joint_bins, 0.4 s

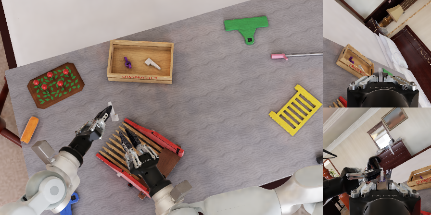R joints -11 54 -63 121 62 36 64, 503 35 296, 95 32 0, 27 -79 -56, 23. L joints -38 -30 84 -111 -138 -8 -3, 584 61 303, 69 -66 -31, -25 -62 75, 8. Camera 164 15 1458, 32 -8 -95, -25 -97 0

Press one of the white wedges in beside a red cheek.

126 127 130 128 130 127 125 61 128 128 128 128 128 128 128 0
